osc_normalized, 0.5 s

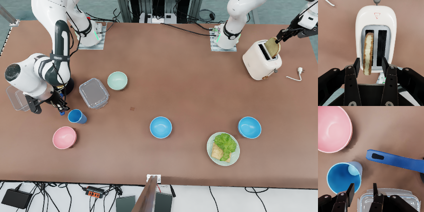R 588 -512 159, 5 3 -100, -81 -59 -6, 37. L 186 741 257, -2 -3 -100, 29 -96 2, 48. Camera 868 35 1036, -32 -1 -95, -2 100 0

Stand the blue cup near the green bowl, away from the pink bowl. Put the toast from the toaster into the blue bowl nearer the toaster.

[0.002, 0.003, 0.000, 0.000, -0.006, 0.002, 0.18, 0.005, 0.000, 0.001, 0.006, -0.002, -0.002, -0.08]
